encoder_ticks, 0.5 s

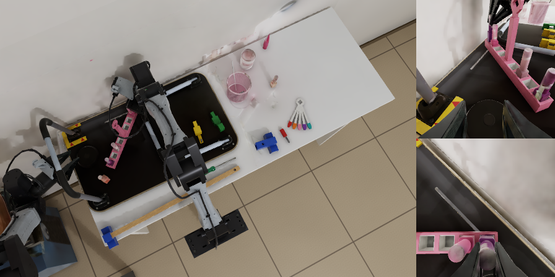R joints -1 129 110 -45 -24 -40, 536 -189 96, 41 40 -82, 70 -71 1, 14. L joints -4 115 56 30 57 24, 441 74 99, 41 -87 -26, -91 -42 0, 36. Camera 15 -224 1249, 23 -12 -97, -45 -89 0
2041,3511,3296,1536,1777,1591,14,1997,3357,2684,2395,2700,2326,36

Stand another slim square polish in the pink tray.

2041,3507,3275,1558,1776,1584,0,1997,3357,2684,2395,2700,2326,36
